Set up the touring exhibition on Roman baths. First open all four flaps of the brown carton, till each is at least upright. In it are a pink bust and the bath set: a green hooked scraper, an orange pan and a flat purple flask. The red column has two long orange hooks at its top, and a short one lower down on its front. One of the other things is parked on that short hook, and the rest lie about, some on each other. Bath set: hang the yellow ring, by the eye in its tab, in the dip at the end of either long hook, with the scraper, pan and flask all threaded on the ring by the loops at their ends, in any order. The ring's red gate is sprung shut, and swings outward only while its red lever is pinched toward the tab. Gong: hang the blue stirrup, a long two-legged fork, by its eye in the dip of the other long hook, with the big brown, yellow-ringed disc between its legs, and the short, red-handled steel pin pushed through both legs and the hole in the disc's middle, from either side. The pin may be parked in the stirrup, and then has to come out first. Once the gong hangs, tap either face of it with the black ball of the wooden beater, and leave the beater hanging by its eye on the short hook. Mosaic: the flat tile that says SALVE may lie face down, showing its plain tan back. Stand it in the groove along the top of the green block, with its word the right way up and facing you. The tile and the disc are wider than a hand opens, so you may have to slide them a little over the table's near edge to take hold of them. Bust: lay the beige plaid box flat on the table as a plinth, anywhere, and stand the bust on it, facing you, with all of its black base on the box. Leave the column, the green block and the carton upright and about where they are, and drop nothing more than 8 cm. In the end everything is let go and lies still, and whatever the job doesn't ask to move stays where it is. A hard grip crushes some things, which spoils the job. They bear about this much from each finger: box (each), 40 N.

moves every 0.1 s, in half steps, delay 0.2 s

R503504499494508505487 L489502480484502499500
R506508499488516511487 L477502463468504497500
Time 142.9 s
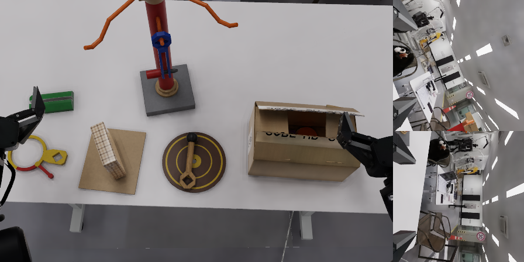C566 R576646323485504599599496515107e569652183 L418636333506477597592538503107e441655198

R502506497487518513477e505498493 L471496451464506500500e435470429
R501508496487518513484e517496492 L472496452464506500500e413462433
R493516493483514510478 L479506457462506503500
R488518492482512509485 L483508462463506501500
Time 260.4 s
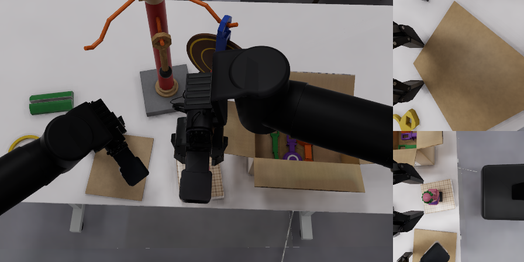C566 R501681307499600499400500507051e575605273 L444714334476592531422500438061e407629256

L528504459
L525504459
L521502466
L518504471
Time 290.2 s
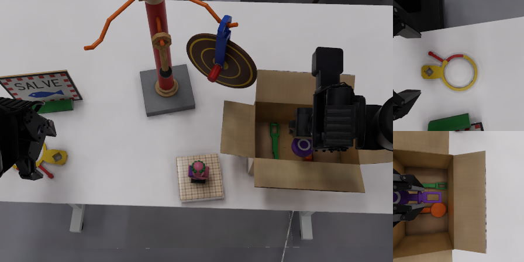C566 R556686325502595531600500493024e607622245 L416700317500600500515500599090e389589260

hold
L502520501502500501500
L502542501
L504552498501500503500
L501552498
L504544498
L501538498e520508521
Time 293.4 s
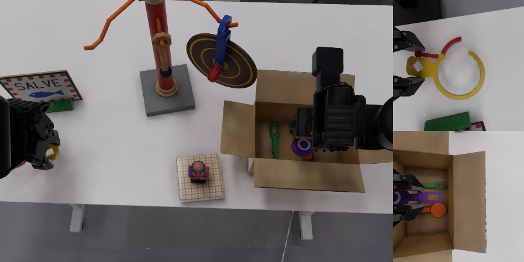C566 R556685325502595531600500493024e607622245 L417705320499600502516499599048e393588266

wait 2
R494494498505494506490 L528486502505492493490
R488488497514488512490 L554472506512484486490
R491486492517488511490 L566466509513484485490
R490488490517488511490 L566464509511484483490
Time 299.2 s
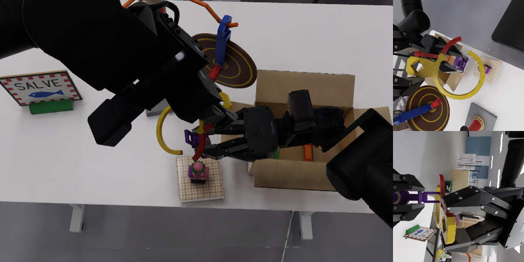C566 R499652305401507489488488599024e599634240 L511634313548586515457508590048e415577282

R493486500
R494488501
R499494502
hold
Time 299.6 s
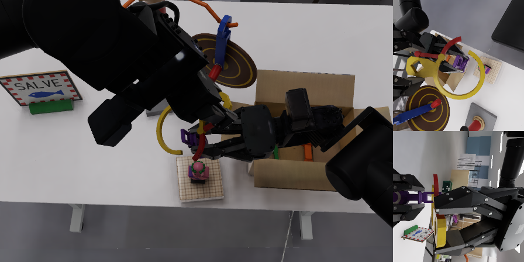C566 R498650304401507489488488599024e599633240 L511634313548586515457508590048e415577282

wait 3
R498502492499500504490
R497506479500498507490
R496510473497498508490
R496510471497498508490
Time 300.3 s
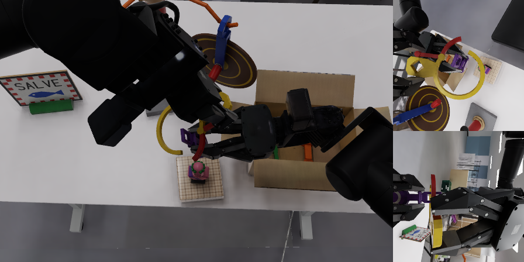C566 R498649304401505489489487598024e599634239 L511634313548586515457508590048e415577282

R493510478
R487512487
R483512496505510503490
R481514499511522502490
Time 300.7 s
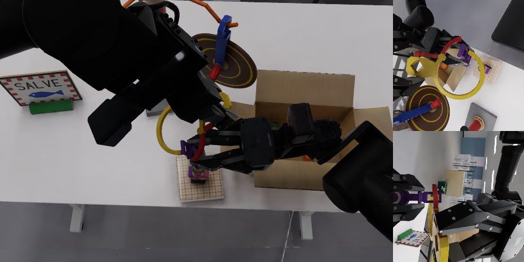C566 R497650299401501488488487599024e599636236 L511634313548586515457508590048e415577282

R479514498513526502490
R479516498515528503490 L508496498
R485514494508516503490 L511494498
R486514493506512502490 L509494497
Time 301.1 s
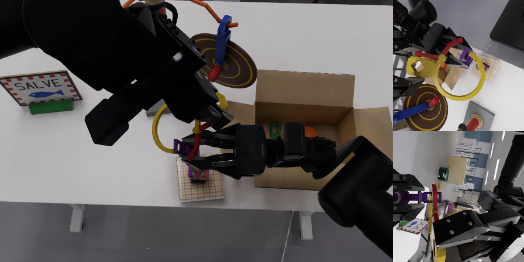C566 R494651301400499505505478597024e599638232 L509635313547587516457507590048e415577282

R482514498510518500490 L511494498
R482514495509518501490 L509494497
R483512496509518501490 L509494497
R482514498509518501490 L509492497
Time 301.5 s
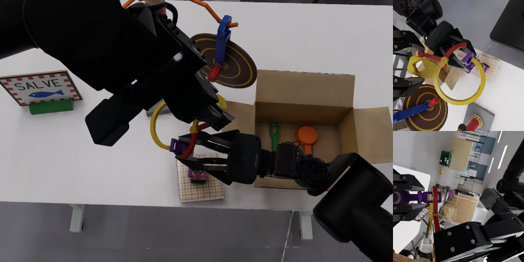C566 R492652303402496519519471594024e598640228 L510635313547587516457507590049e415577282

R481512499508518503490e479520474 L508494496
R491504499505510503490e485514483
R497500498
hold
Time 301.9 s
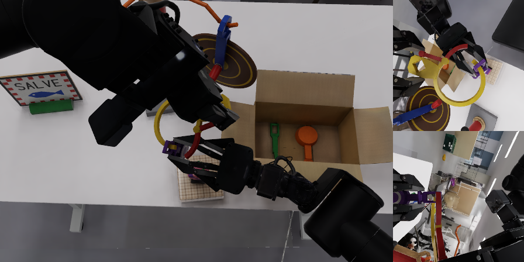C566 R489654303405493531531465588024e596643224 L511634312549586515457508590049e415577282

hold
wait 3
R502500497496492499490
R503496495491486499490
R507494497491484499490
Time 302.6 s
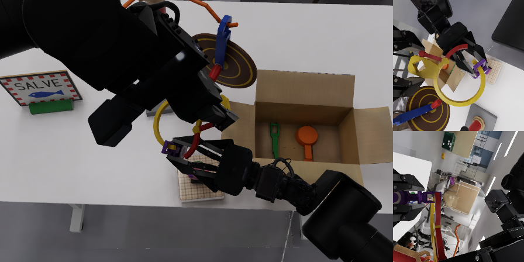C566 R489654303405493530530466589024e596643224 L511634312548586515458508590049e415577282

R507494497490482500490
R511494498487478498490
R514492497485474497490
R519488501486472495490
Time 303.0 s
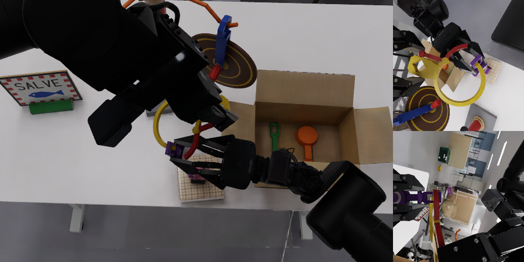C566 R490653301401495516517475595024e597641228 L511634312548586515457508590049e415577282

R521488505486472495490
R516490523489480498490
R507494539492486497490
R508510534496492499490
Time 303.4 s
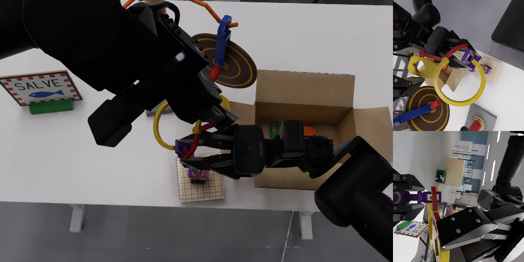C566 R494651301400497499499483599024e597639233 L511634312548586515457508590049e415577282

R515522525
R513524513498498499490
R512518508
R510514507
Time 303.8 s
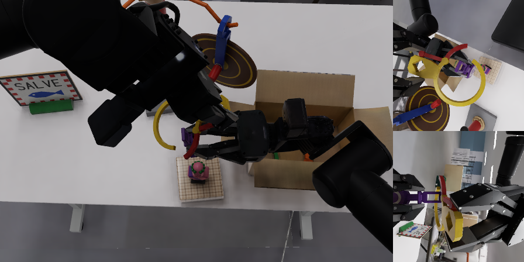C566 R496654306400498493493486599024e593638239 L511634312548586515457508590049e415577282

R510516507
R508514506
R508512503
R508512503
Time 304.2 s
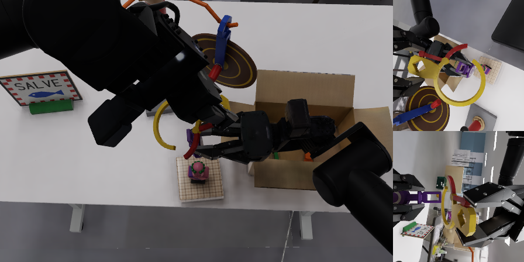C566 R498657307400498492493486599024e591639239 L511634312548586515457508590049e415577282

R508512503
R505510503
R502504501
hold
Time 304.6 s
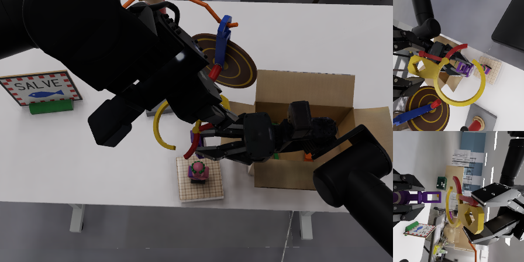C566 R500660308400498492493486599024e590639240 L511634312548586515457508590049e415577282

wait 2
L473512494499498502490
L447522486
L434530477498496503490
L460520480
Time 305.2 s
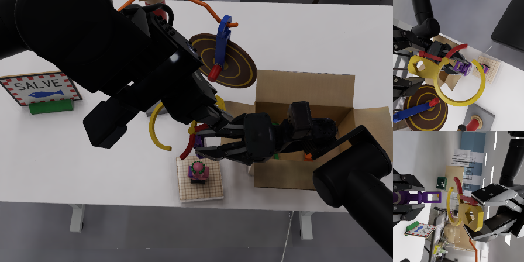C566 R500660308400498492493486599024e590639240 L507635312548586516456508590049e412578281

L460520480
L445526477498498503490
L435530475497496505490
L462520481
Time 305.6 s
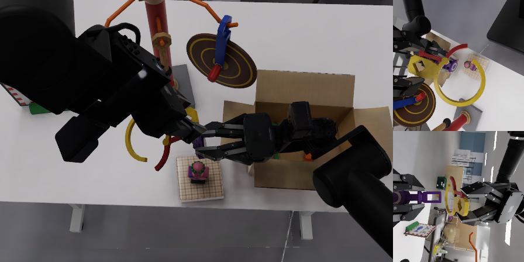C566 R500660308400498492493486599024e590639240 L497639309546587517454508589049e404580275

L462522481
L449530479498498503490
L435536478497496505490
L464524482
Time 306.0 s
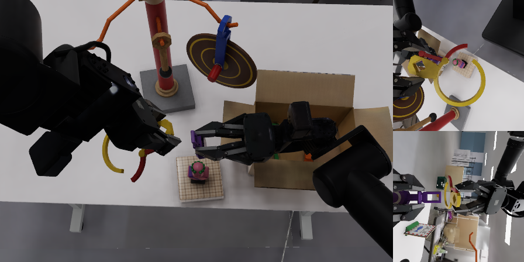C566 R500660308400498492493486599024e590639240 L487644306544588517452507588049e396582269

L466528486498498503490
L456540487497498505490
L446548483494496505490
L451554486495496507490
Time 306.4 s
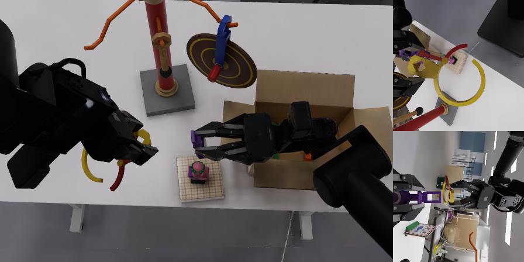C566 R500660308400498492493486599024e590639240 L477650304541589517450506586049e390584263

L457560492495496507490
L460562492493496507490
L476538493495498504490
L475538498495498507490e499520494
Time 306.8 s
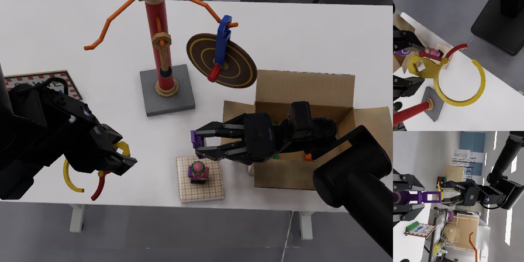C566 R500660308400498492493486599024e590639240 L467661303536592517447506584049e387587258

L466552504494496508490
L460564502493496507490
L477540499495498504490
L473538501495496507490
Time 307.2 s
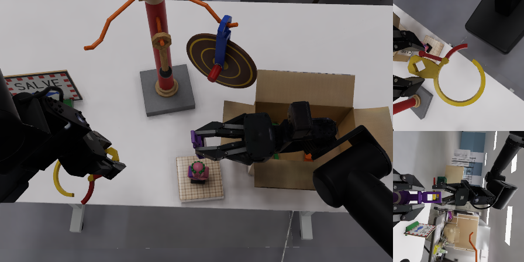C566 R500660308400498492493486599024e590639240 L460670304531594515444505583049e386590257

L463548508493496510490
L454560507492496512490
L472538502495498507490
L474536506493498507490
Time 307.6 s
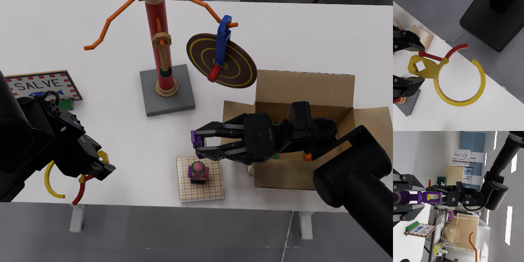C566 R500660308400498492493486599024e590639240 L453679307526596513442504581049e387592257

L464546517493496510490
L456556518491494513490
L474538506493498507490
L477536513494498508490
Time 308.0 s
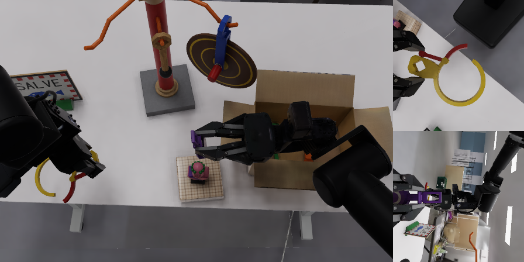C566 R500660308400498492493486599024e590639240 L446687310519598511439503579049e389595259

L470548523492496512490
L465558527490496515490
L478538514493498510490
L482536516493498510490
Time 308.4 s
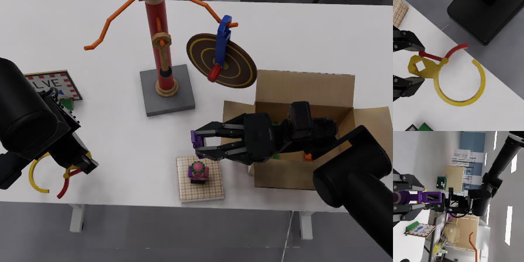C566 R500660308400498492493486599024e590639240 L440696315512599507437502578049e394598264

L474546528491496513490
L472552530491496513490
L479538520493498510490
L491534506
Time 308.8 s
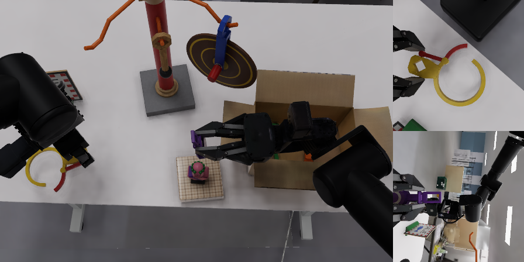C566 R500660308400498492493486599024e590639240 L435704320503600502436501576049e401601270

L498536499
L498536492
L500524493
L502514494
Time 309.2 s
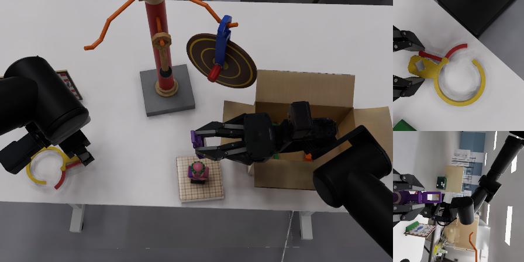C566 R500660308400498492493486599024e590639240 L433711323500600501435500576049e406604273

L502512497
L501512496
L501510496
L501506496500500500514
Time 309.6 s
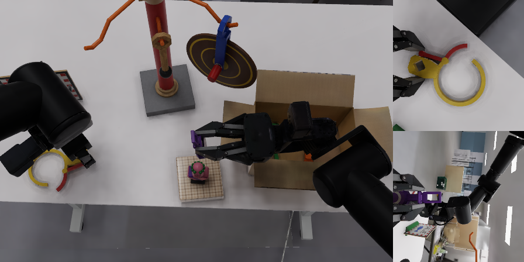C566 R500660308400498492493486599024e590639240 L433714322500600500435500576049e407606273

L502504497500500500509
L503502495498500499507
L503502495
L502502497
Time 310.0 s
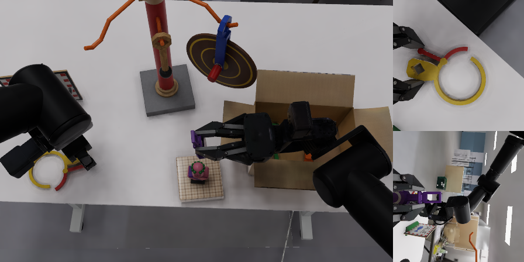C566 R500660308400498492493486599024e590639240 L433715322500600501435499576058e408606273

hold
L505504493500500500515
L510506490500500500515
L508504491498500499509
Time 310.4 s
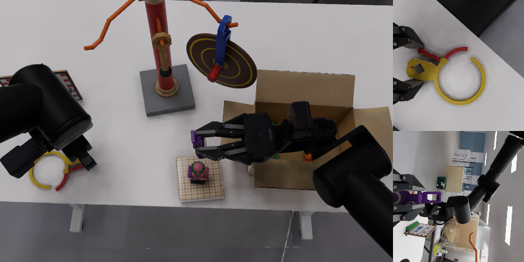C566 R500660308400498492493486599024e590639240 L433715322500600501435500576063e408606273

L507504493500500500521
L508506491500500500520
L507506490498502499514
L503502495
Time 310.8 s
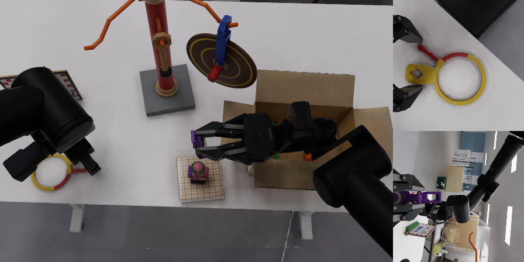C566 R500660308400498492493486599024e590639240 L434716320500600501435500576083e408607272

hold
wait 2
L496500499500508500500
L491500499500516500500
L487500498501518503500
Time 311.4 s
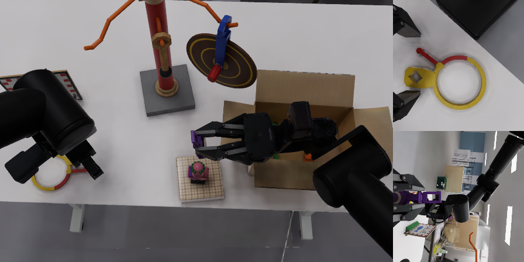C566 R500660308400498492493486599024e590639240 L435717320501600500436500577092e407607272

L487500498501520503500
L488500499500520500500
L486500500500518500500
L491500499500510500480
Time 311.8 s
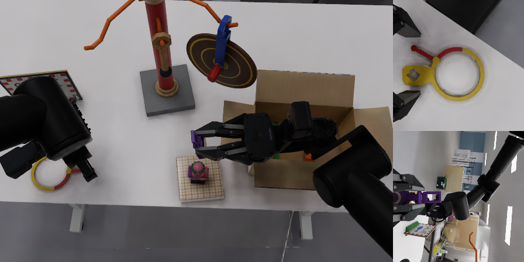C566 R500660308400498492493486599024e590639240 L433717319500600500447500585092e406605272

L498500499500504500480
L500500500500500500486
hold
hold
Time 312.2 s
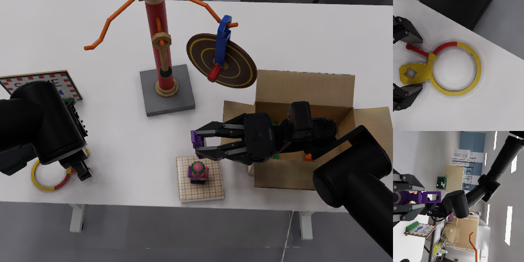C566 R500660308400498492493486599024e590639240 L431717319500600500453500588073e405604272

hold
hold
L498496506500500500486
L495492511500500500486
L493490514500500500476
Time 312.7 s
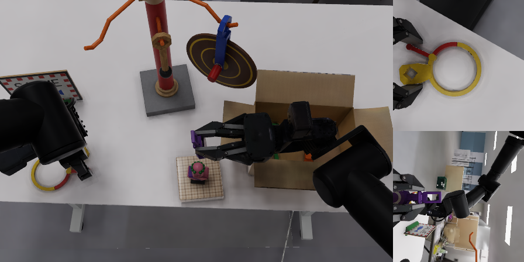C566 R500660308400498492493486599024e590639240 L431717319500600500452500588071e405604272

L493492514500500500482
L496496509502500501460
L498500503502502501460
L500500500500502500460
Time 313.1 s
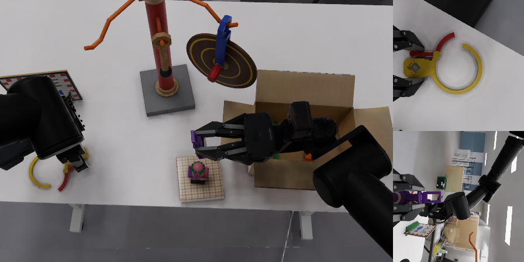C566 R500660308400498492493486599024e590639240 L430715322500600500452500588047e405603272

L501500498500500500460
L500500500500500500460
L500478500
L500456500
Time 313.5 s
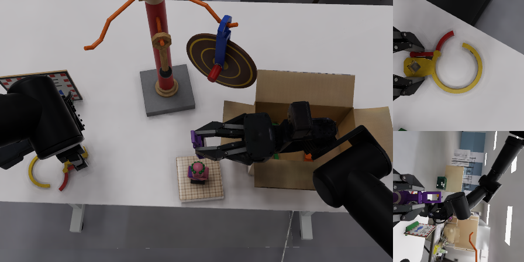C566 R500660308400498492493486599024e590639240 L430715322499600501452499588046e405603272

L501442503
L503442502
L503464502
L503488502
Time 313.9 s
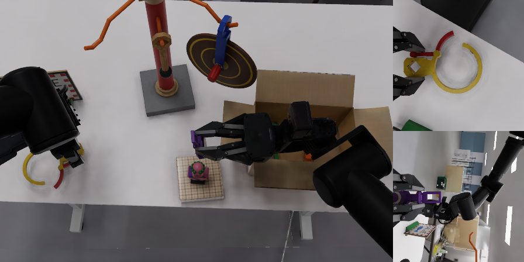C566 R500660308400498492493486599024e590639240 L429707322499600500453499588046e402599272

hold
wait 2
L518476491501502496490
L534452482503502492490
L542440485506502492490
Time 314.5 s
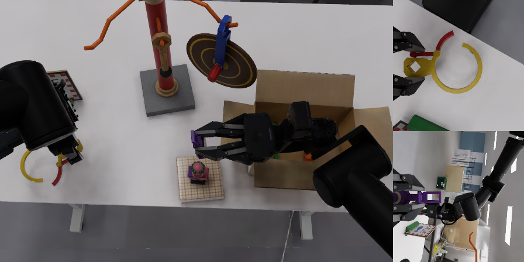C566 R500660308400498492493486599024e590639240 L430704321500600500453500588046e401597271

L530458489505502493490
L531458490503504492490
L536448483503504492490
L542440485506504492490
